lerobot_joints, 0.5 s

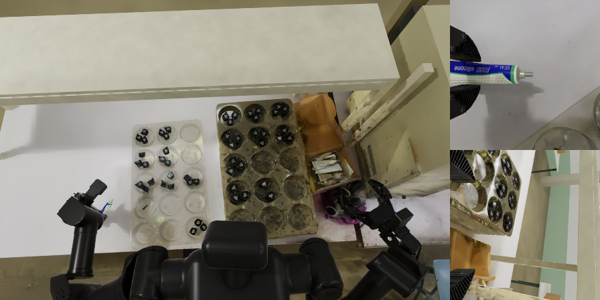R joints 31 -8 -76 -143 -31 43 72, 268 -436 389, 89 38 -26, 39 -92 3, 105. L joints 22 52 17 -101 -25 51 -78, 258 573 67, 1 -3 -100, -59 -81 2, 31. Camera 35 26 1406, 35 -2 -94, -5 -100 0
{"right_j1.pos": 30.6, "right_j2.pos": -7.7, "right_j3.pos": -76.0, "right_j4.pos": -142.9, "right_j5.pos": -31.1, "right_j6.pos": 43.3, "right_j7.pos": 71.7, "right_grip.pos": 100, "left_j1.pos": 22.1, "left_j2.pos": 52.1, "left_j3.pos": 17.3, "left_j4.pos": -100.8, "left_j5.pos": -25.2, "left_j6.pos": 51.4, "left_j7.pos": -78.2, "left_grip.pos": 29}

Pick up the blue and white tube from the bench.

{"right_j1.pos": 30.6, "right_j2.pos": -7.7, "right_j3.pos": -76.0, "right_j4.pos": -142.9, "right_j5.pos": -31.1, "right_j6.pos": 43.3, "right_j7.pos": 71.7, "right_grip.pos": 100, "left_j1.pos": 26.0, "left_j2.pos": 56.4, "left_j3.pos": 19.4, "left_j4.pos": -103.2, "left_j5.pos": -11.9, "left_j6.pos": 47.1, "left_j7.pos": -75.1, "left_grip.pos": 0}
